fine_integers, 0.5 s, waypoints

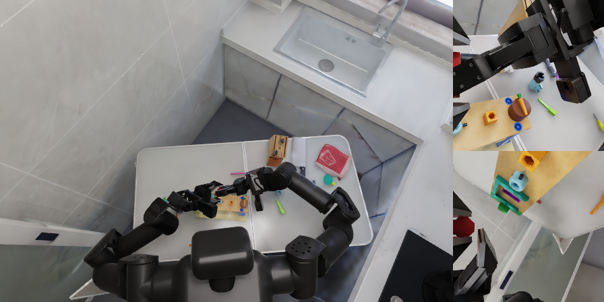R 315 -7 236, -12 93 -35, -52 24 82, 22. L 313 -1 252, 28 -71 -65, -79 22 -57, 63. Camera 76 -20 1373, 35 -2 -93, -8 -100 0
31490,-702,23638,-7548,22976,16442,2185,31276,-74,25205,14156,-23373,12357,6261

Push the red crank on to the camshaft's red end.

33212,-5816,28681,-7271,21501,15058,933,27986,4568,28506,14795,-21712,12396,6338
